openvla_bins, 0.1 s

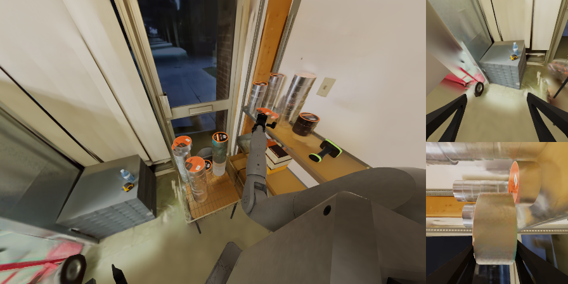R 383 -195 927, 41 -61 68, 0 75 67, 52. L -363 433 366, -71 -12 69, 69 -25 67, 89. Base. Head -51 43. Camera 601, -1 -73 -68

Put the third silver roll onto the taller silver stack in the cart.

120 134 120 127 115 116 31 128 128 128 128 128 128 253 128 128 128 128 128
